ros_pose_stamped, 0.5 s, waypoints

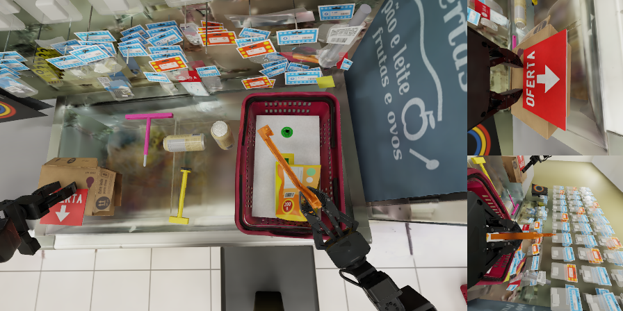R 337 -101 324, 85 53 5, 52 -85 11, 16. L 398 684 132, 58 -4 -82, 6 100 -1, 59. Camera 296 -6 882, 24 12 -96, -1 -99 -13
right_pose: {position: {x: 0.3368, y: -0.1007, z: 0.3241}, orientation: {x: -0.652, y: -0.224, z: -0.706, w: 0.162}}
right_gripper: {position: 0.0161}
left_pose: {position: {x: 0.3980, y: 0.6839, z: 0.1319}, orientation: {x: 0.028, y: 0.953, z: -0.012, w: 0.303}}
left_gripper: {position: 0.0588}

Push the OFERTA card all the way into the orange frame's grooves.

right_pose: {position: {x: 0.3368, y: -0.1007, z: 0.3241}, orientation: {x: -0.651, y: -0.224, z: -0.707, w: 0.162}}
right_gripper: {position: 0.0000}
left_pose: {position: {x: 0.4095, y: 0.6841, z: 0.1435}, orientation: {x: 0.028, y: 0.954, z: -0.011, w: 0.298}}
left_gripper: {position: 0.0590}
